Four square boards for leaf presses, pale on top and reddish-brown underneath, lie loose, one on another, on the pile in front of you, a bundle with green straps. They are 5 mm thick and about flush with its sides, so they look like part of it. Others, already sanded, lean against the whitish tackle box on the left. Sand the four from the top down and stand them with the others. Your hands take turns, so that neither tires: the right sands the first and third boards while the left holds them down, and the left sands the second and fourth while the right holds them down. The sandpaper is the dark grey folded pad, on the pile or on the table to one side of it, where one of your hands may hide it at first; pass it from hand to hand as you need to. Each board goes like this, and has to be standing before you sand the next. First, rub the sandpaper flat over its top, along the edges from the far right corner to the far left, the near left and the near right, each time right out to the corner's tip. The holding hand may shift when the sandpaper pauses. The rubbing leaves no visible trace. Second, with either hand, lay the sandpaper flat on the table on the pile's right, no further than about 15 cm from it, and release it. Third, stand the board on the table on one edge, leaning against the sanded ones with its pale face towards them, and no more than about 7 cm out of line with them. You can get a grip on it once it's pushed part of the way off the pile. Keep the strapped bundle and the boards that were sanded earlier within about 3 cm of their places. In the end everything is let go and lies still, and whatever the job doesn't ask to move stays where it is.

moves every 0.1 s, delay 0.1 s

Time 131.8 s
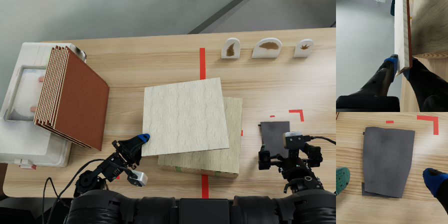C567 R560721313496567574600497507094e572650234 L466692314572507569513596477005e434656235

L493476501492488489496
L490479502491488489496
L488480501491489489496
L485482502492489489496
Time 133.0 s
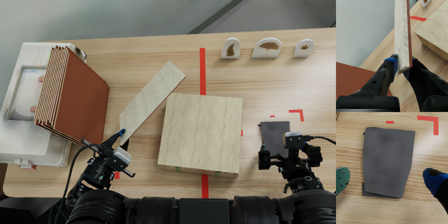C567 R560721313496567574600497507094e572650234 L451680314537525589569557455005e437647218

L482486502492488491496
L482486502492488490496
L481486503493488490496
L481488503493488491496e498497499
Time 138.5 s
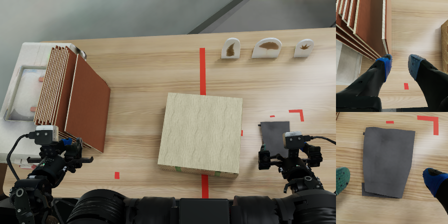C567 R560721313496567574600497507094e572650234 L422676307510565575599491495035e434644217

L540501500501501500515
L528500501
L525504506500503500519e500502502
L527511510500504502519e498506506
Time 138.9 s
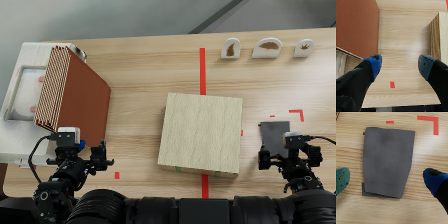C567 R560721313496567574600497507094e572650234 L434678307510566575600492494058e439646215

L534513513501505501510
L531515516501505501514
L528518518501506501513
L523521518500506501508
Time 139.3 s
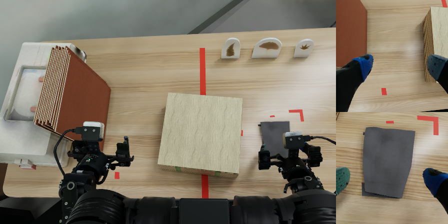C567 R560721313496567574600497507094e572650234 L446684312514566574599496485080e439649219

L516516513500504501500
L513513511500503501514
L512512510500503502513
L512512509500503501507
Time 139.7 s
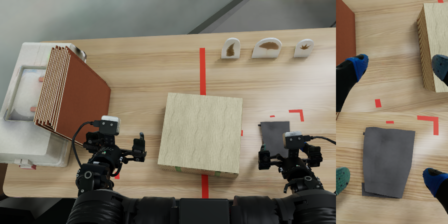C567 R560721313496567574600497507094e572650234 L452690317517567573598498479093e439654225

L510509508
L507508507500502500500
L506506506
L505505504500501501500
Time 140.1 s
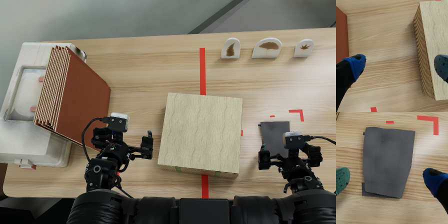C567 R560721313496567574600497507094e572650234 L455694320518567572597499477093e440656228

L505504504
L505504504500501500500
L505505505
L503504503501501500500
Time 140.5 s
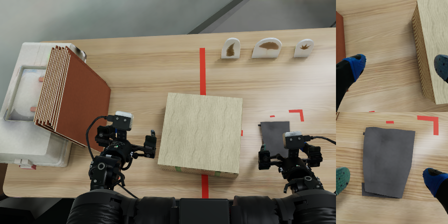C567 R560721313496567574600497507094e572650234 L457695321519567572597500475093e440657229

L502501502
hold
hold
hold
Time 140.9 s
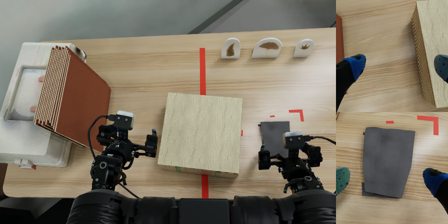C567 R560721313496567574600497507094e572651235 L457696321519567572597500475093e440657230

R499512504
R498524507
R497522504
R499514501
R500510500
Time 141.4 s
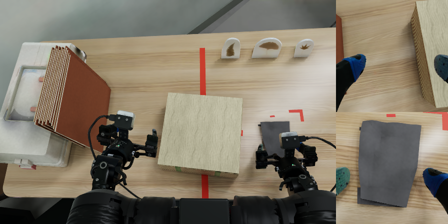C567 R560728315497567575600497507094e569654238 L458696321519567572597500474093e440657230

R499509500
R499506499
R499506497
R500506495497500499460
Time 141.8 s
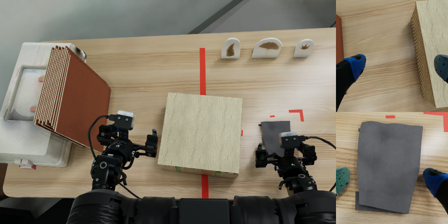C567 R560729317496564576600498507094e568655239 L458696321519567572597500474093e440657230

R500506495497500499460
R501505495497500499467
R501505494497500499467
R501505495497500499467
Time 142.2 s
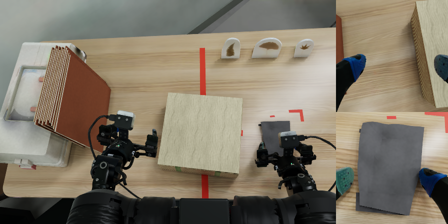C567 R559729317496565576600498507084e568655238 L458696321519567572597500474093e440657230

R498490497
R495475498
R491464501
R491470507503500502490
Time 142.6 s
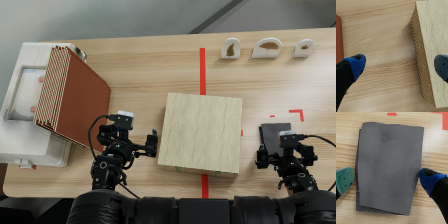C567 R558723315498569572600496507084e571652236 L458696321519567572597500474093e440657230

R491470507504500502490
R491466505
R489458508503499501490
R492470507503499501490
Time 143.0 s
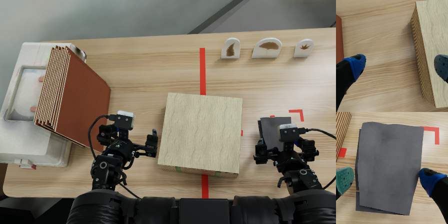C567 R556714316498568573600496507084e574649234 L458696321519566572597500474093e440657230

R483478510
R475480512
R472478516503499502490
R470485518503499502490e485516509
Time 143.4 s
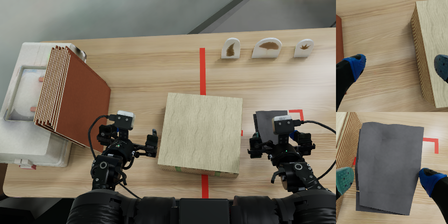C567 R550705319498569573600496506084e573650236 L458696321519566572597500474093e440657230

R466493518503499502490e478521511
R462495520503500503490
R477497514
R476496514
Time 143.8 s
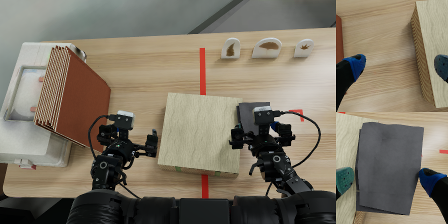C567 R537704325497568573600498507084e565657241 L458696321519566572597500474093e440657230

R472497517
R462496520e468517515
R477496514e474511507
R477498513
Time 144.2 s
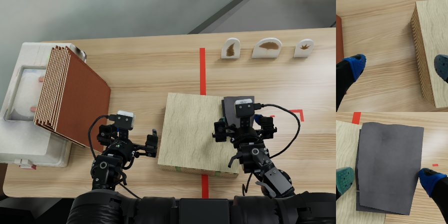C567 R525705330496568573600498508084e557662247 L458696321519566572597500474093e440657230

R476498518
R464496520
R476496513e476505510
R478497513e476503509
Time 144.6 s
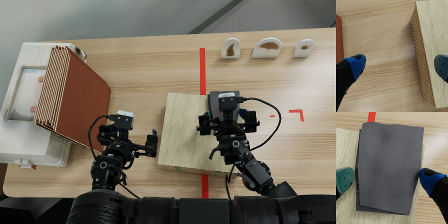C567 R516705336497567574600497507084e547664252 L458696321519566572597500474093e440657230

R474499516
R466498519
R476496514
R485504511
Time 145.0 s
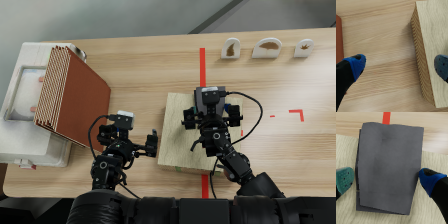C567 R505705340497568573600498507083e539665257 L458696321519566572597500474093e440657230

R489513510
R491513506
R496509504
R500504503501501501514
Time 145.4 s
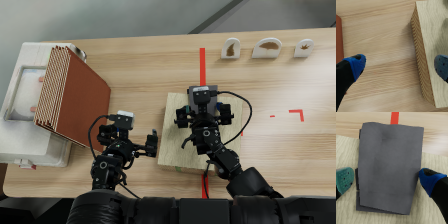C567 R503710343497567574600496507083e535664259 L458696321519566572597500474093e440657230

R502503501500501500512
R501501500499501501510
hold
R501502499
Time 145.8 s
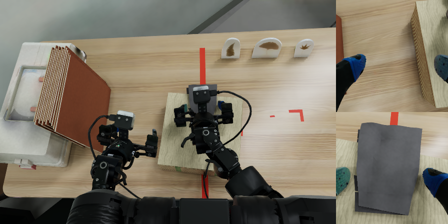C567 R503710344498566575600496506094e534664260 L458696321519566572597500474093e440657230

R501502499
hold
R500486499
R500471499
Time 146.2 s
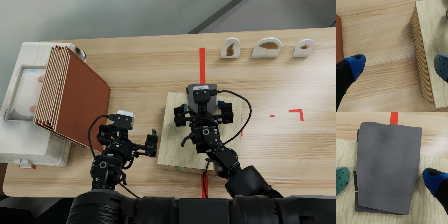C567 R503710342498569572600498506094e535664260 L458696321519566572597500474093e440657230

R499472503503500500500
R506481497505491501487
R517489486503484500487
R525492481502482500479
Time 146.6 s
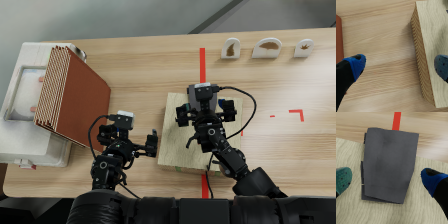C567 R505704340492568573599498514086e540664258 L458696321519566572597500474093e441657230

R521489482502481501485
R520489485503484501479 L513502506499498500500
R517489488503486501486 L527503512499496500500
R513491489502487501492 L534503513500496498500
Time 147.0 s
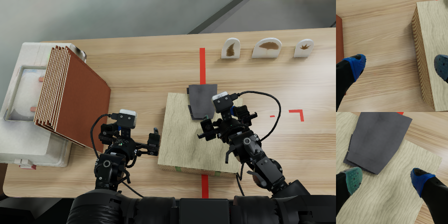C567 R514703331472569567592499540056e558661250 L462696324517567572597501477093e444659233

R514491490503488501485 L533503514500495498500
R515491488503487501486 L533504514499495499500
R514492488502488501493 L533503514500496498500
R514492489502488501485 L532504513500495498500
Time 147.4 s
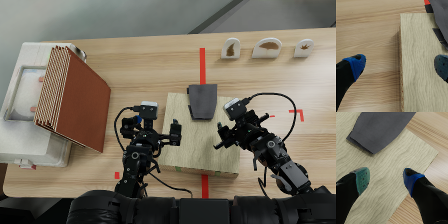C567 R519701326461569561584499554042e567657247 L473697329513566574599499483093e452663238

R514492488502487501486 L532505514499495499500
R514492489502488500493 L533504513499496499500e510504523
R513492489502487501485 L532503513500496499500e507503525
R512492488502487502486 L531504513500496500500
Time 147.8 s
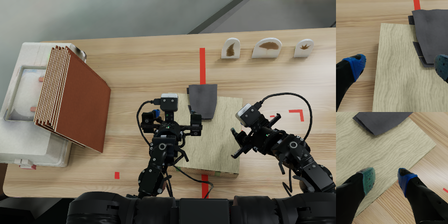C567 R526699320449568552571500570022e576650245 L487699335508567574600498491093e461666246

R514494489501489501492 L530504512499496499500
R509497493501493500500 L520502508
R507497495501494500486 L514502507500498500500e502500515
R505496494501494501486 L513502507500497500500e501499515
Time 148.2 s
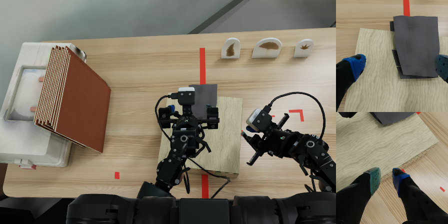C567 R530698316442568545562500578003e581644244 L496700339505567574600497496093e466666253

R507497495501495501500 L515502506
R505497496501495501500e510487505 L512502505500498499500
R504497497501496501500e510487507 L511501504
R502497498501496500500 L509501503
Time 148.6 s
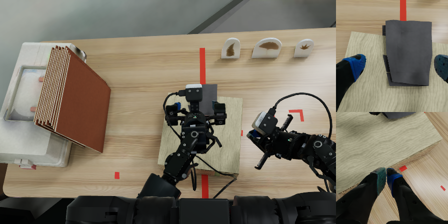C567 R532698313440568542558501582000e584641245 L500700341504567574600497498093e468665257

R501496499502497501500 L507501502499498500500
R501496499502497501500 L507501503
R502497498501496500500 L508501503e501499508
R501498499501497500500e505491506 L506501502e499499507
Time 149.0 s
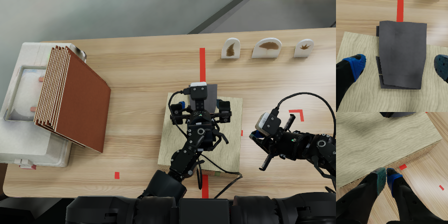C567 R534698312438568539554501584000e586638246 L504701342503567574600496500093e470665259

R500498500e505493506 L503500501
R498497501
R497496502
R497496502
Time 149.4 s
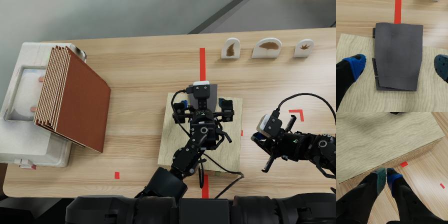C567 R534698312438568539553501585000e587636247 L505701343503567574600497499093e470665260

R497496502
R498498501
hold
hold
